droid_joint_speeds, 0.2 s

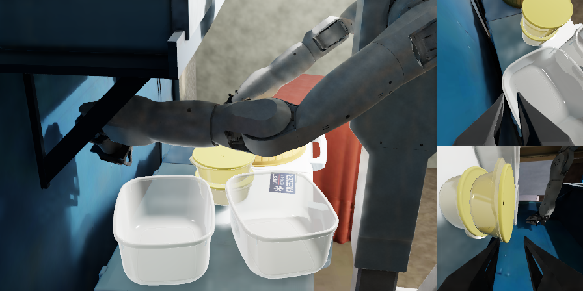R joints -40 -58 76 81 61 44 -39, 528 -171 166, 11 98 -16, 2 16 99, 45. L joints 60 32 -56 -49 5 -8 88, 733 219 243, -13 -56 -82, -96 26 -2, 24. Camera 266 1472 916, 15 -89 -43, -99 -16 0

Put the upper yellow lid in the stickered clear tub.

[-0.01, -0.01, 0.00, 0.02, -0.03, 0.00, 0.05, 0.58, 0.00, 0.00, 0.00, 0.00, 0.00, 0.00, 0.00, 0.72]
